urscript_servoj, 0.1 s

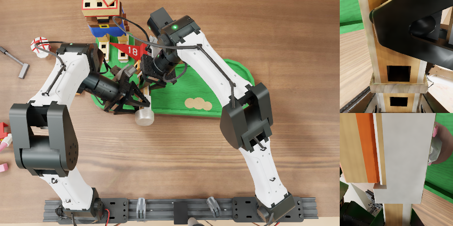R joints 33 138 128 -76 -39 33, 344 101 125, -30 56 -77, -7 -82 -57, 16. L joints -3 111 79 -83 53 7, 277 103 141, -28 -80 -53, 20 -59 78, 38. Camera 32 22 907, 28 1 -96, -1 -100 -1
servoj([0.5798, 2.4021, 2.2272, -1.3334, -0.6791, 0.5734]) # right
rq_move(214) # right
servoj([-0.0530, 1.9371, 1.3809, -1.4418, 0.9336, 0.1217]) # left
rq_move(157) # left

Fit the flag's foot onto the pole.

servoj([0.5912, 2.3960, 2.2168, -1.3419, -0.6811, 0.5692]) # right
rq_move(255) # right
servoj([-0.0487, 1.9638, 1.4154, -1.4409, 0.9431, 0.1300]) # left
rq_move(163) # left
